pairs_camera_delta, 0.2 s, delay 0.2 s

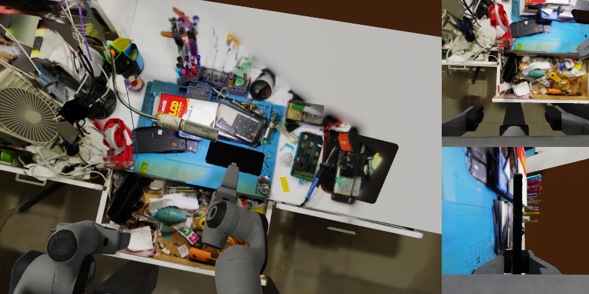R 42 72 1394, 24 -85 46, 10 -45 -89, 10. L -357 253 1187, 1 10 100, 99 16 -2, 78. Camera 1522, 0 -10 -99

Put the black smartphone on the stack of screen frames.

R: position x=+19 y=-66 z=+20 rotation rx=-1.1 ry=+0.0 rz=+0.0 grip=-6
